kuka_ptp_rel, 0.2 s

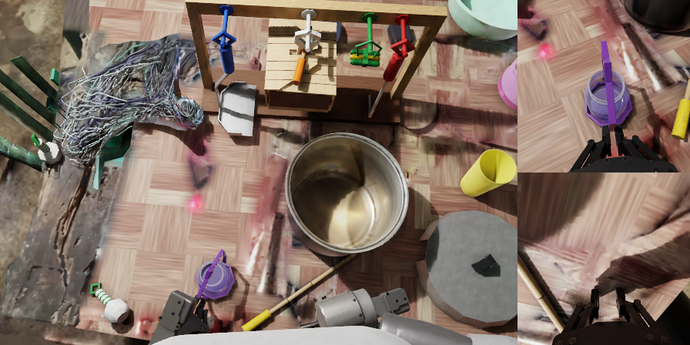R joints 10 36 -72 -110 129 -52 -69, 161 -111 12, 0 0 -100, -96 -28 0, 21. L joints -10 62 96 -116 -43 -12 45, 203 133 60, 67 -37 -65, -47 -88 2, 7. Camera 127 20 967, 35 -1 -94, -2 -100 0

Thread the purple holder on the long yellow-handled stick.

R: PTP_REL {A1 0.08, A2 -0.02, A3 -0.08, A4 0.02, A5 -0.07, A6 -0.04, A7 -0.13}
R: GRIP(20.2)
L: GRIP(0.0)
